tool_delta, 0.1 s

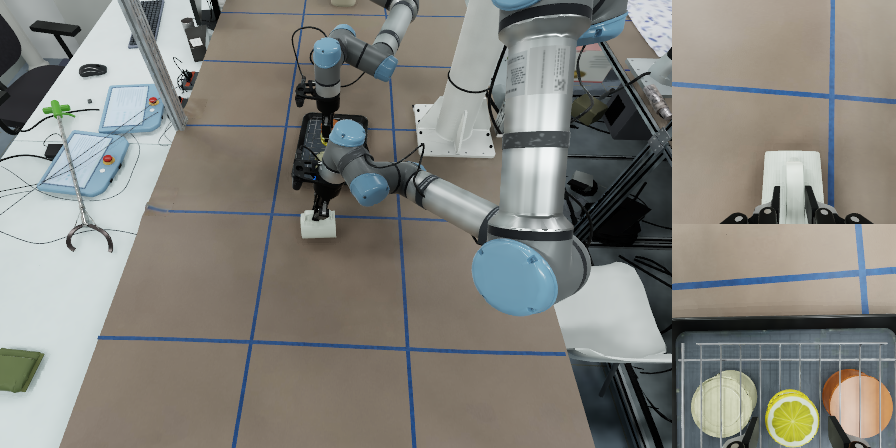R -26 932 1008, 0 100 0, 10 0 99, 68. L -58 909 656, -28 96 -2, -4 1 100, 27. Camera 1008, 0 83 56, 100 0 0

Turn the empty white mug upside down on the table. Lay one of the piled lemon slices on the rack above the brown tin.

R502499503500500500499 L502501496498451500499
